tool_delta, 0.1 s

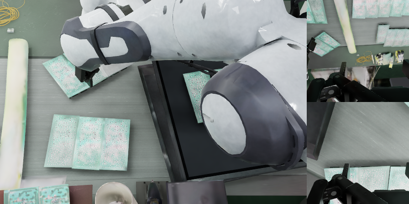R -75 796 621, -2 100 3, -79 0 -62, 88. L -357 441 340, -2 87 50, -100 -1 -3, 88. Camera 852, 5 82 57, 100 -6 0

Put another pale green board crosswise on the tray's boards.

R500500506500500500499
